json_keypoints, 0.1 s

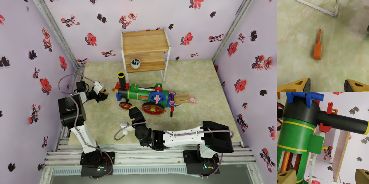R 209 75 232, 95 29 -9, 2 23 97, 60. L 434 291 55, 51 -69 -52, -80 -60 1, 37. Camera -129 44 961, 53 1 -85, -1 -100 -2
{"right": {"points": [94.6, 39.8, 242.6, 208.2, 65.3, 193.0, 209.8, 83.9, 270.9]}, "left": {"points": [372.8, 373.5, 117.1, 410.7, 273.9, 55.0, 456.4, 307.8, 54.6]}}

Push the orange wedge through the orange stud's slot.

{"right": {"points": [94.6, 39.8, 242.5, 208.3, 65.2, 193.0, 209.8, 83.8, 271.4]}, "left": {"points": [384.6, 378.7, 113.5, 421.7, 277.7, 53.5, 467.2, 309.7, 53.6]}}
